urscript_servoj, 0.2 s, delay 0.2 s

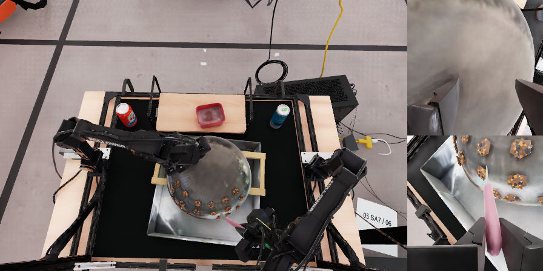R joints 51 107 95 -61 43 97, -243 -115 194, 27 67 -69, 67 -65 -36, 11. L joints -9 100 92 -53 -19 -120, -18 24 206, 24 -51 -82, 35 -75 57, 49. Camera -294 -9 1026, 40 2 -91, 3 -100 -1
servoj([0.8961, 1.8673, 1.6495, -1.0708, 0.7556, 1.6953]) # right
rq_move(219) # right
servoj([-0.1639, 1.7510, 1.6047, -0.9175, -0.3286, -2.0878]) # left
rq_move(99) # left

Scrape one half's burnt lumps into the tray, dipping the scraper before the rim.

servoj([0.8930, 1.8575, 1.6184, -1.0458, 0.7555, 1.6859]) # right
rq_move(255) # right
servoj([-0.1624, 1.7616, 1.6095, -0.9246, -0.3250, -2.0902]) # left
rq_move(96) # left
